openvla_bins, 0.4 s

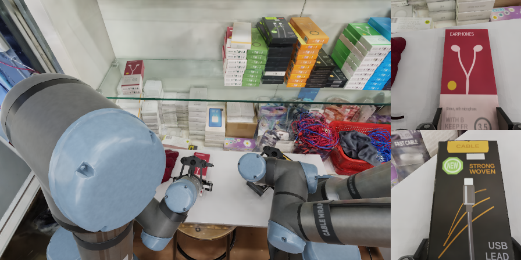R 275 189 826, 41 30 86, 66 56 -50, 88. L 1 199 826, 13 11 99, 98 15 -14, 64. Camera 773, -2 -66 -75

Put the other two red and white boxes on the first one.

128 128 128 128 128 128 255 128 128 128 128 128 127 254
